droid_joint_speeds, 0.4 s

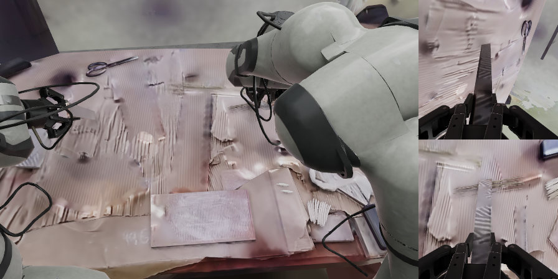R joints 66 30 -55 -118 33 145 -13, 629 -175 166, 25 -4 -97, 6 -100 6, 33. L joints -3 -1 26 -141 -85 140 5, 549 415 226, 67 -42 -61, 71 13 69, 36. Camera -113 46 838, 66 -3 -75, -5 -100 0

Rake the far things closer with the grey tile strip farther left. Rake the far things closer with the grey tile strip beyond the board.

[0.10, -0.09, -0.13, 0.00, -0.12, -0.09, 0.07, 1.00, 0.00, -0.17, -0.01, -0.03, 0.20, 0.04, -0.21, 1.00]
